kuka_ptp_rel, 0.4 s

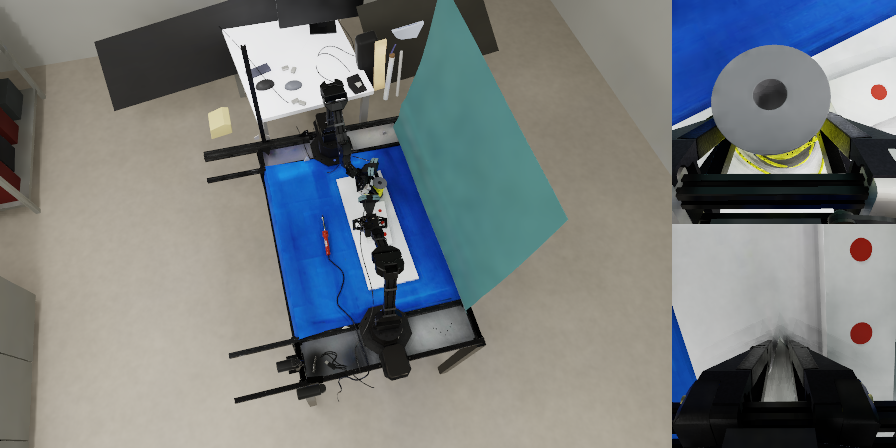R joints -6 21 16 -6 34 10, 60 -2 33, 10 33 -94, 98 -19 4, 14. L joints 2 -2 55 82 40 -128, 145 164 70, 66 -36 -66, -47 -88 2, 55. Camera -306 -850 1864, 11 44 -89, 97 -24 0

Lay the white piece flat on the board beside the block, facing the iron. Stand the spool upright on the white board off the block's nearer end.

R: PTP_REL {A1 -0.03, A2 -0.41, A3 -0.05, A4 0.01, A5 0.34, A6 -0.49}
R: GRIP(24.2)
L: PTP_REL {A1 -0.01, A2 -0.59, A3 0.01, A4 -0.57, A5 -0.18, A6 0.58}
L: GRIP(61.6)
